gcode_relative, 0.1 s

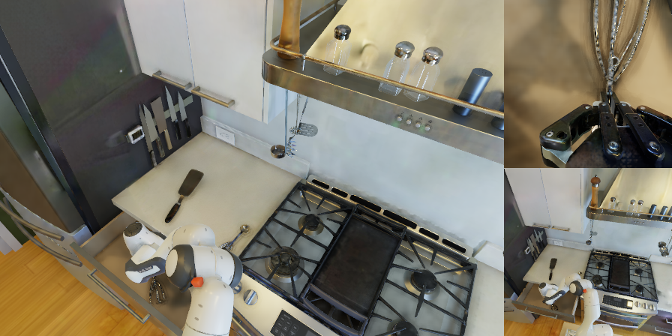R 288 543 -169, 0 0 -100, -85 53 0, 9. Camera -29 -202 1164, 59 40 -70, 57 -82 0

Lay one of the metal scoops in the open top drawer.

G91 G1 X0.4 Y0.1 Z0.2 A0.0 B0.0 C0.0 S0.3
